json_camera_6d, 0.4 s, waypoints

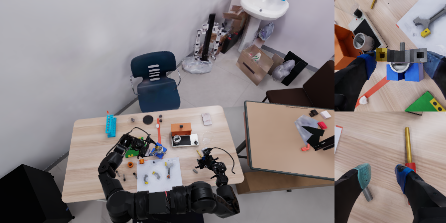R 217 315 1174, -36 -1 93, 90 -26 35, 30. L -78 244 1122, 80 38 47, -45 89 5, 58. Camera 1251, -2 -50 -87
{"right": {"position": [0.217, 0.315, 1.174], "rotation": [-0.235, -0.967, -0.101, 0.901, -0.255, 0.350], "gripper": 0.030}, "left": {"position": [-0.078, 0.244, 1.122], "rotation": [0.404, 0.252, -0.880, -0.453, 0.891, 0.047], "gripper": 0.058}}

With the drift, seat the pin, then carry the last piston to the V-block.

{"right": {"position": [0.261, 0.331, 1.184], "rotation": [-0.378, -0.898, -0.227, 0.878, -0.426, 0.221], "gripper": 0.031}, "left": {"position": [-0.078, 0.246, 1.123], "rotation": [0.405, 0.249, -0.880, -0.451, 0.891, 0.045], "gripper": 0.018}}
